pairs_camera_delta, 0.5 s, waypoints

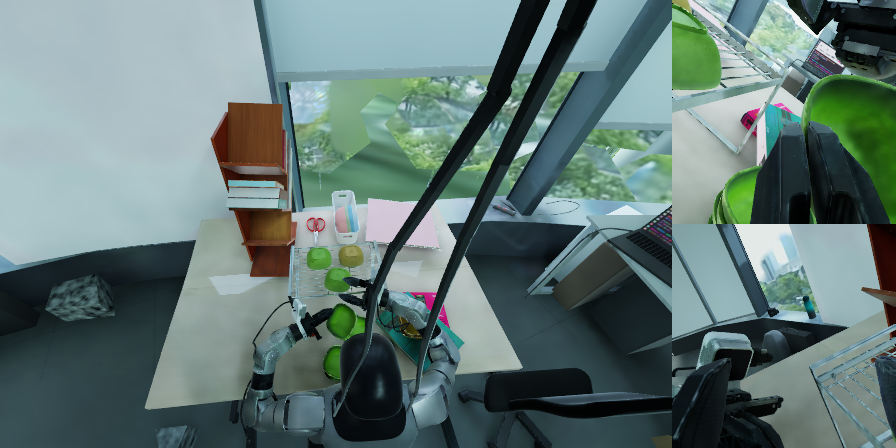R 24 191 842, -96 -27 5, 17 -45 88, 69. L -16 265 866, 84 -42 33, 44 19 -88, 2. Camera 1021, -1 -67 -74

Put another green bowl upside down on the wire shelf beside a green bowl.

R: position x=+61 y=-4 z=-81 rotation rx=-4.6 ry=-18.5 rz=+29.5 grip=+1 | L: position x=+12 y=-97 z=-57 rotation rx=+7.2 ry=+27.4 rz=-13.6 grip=-2
